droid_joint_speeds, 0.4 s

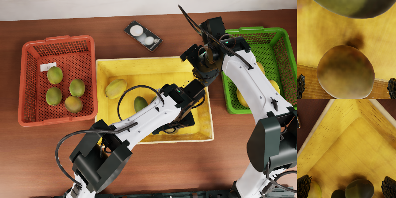R joints 11 109 91 -54 -11 62, 419 -130 144, 26 25 -93, -70 -62 -37, 80. L joints -50 118 90 -61 -1 -61, 250 -48 66, 0 0 -100, 19 -98 0, 88. Camera 41 24 898, 35 0 -94, -4 -100 -1

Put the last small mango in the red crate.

[0.00, 0.00, 0.00, 0.00, 0.00, 0.00, 0.10, 0.00, 0.05, -0.06, 0.12, -0.01, 0.00, 0.01]
